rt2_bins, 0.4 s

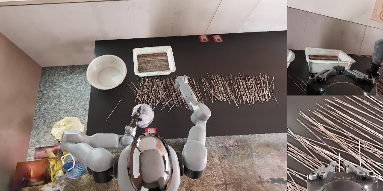R 621 -344 29, 13 -12 -98, -70 -72 0, 19. L 395 31 282, 92 -35 -17, -33 -93 18, 1. Camera 52 12 1389, 37 -1 -93, -4 -100 -1

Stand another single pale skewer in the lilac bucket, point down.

0 128 127 127 129 130 126 206 126 128 124 128 128 128 255
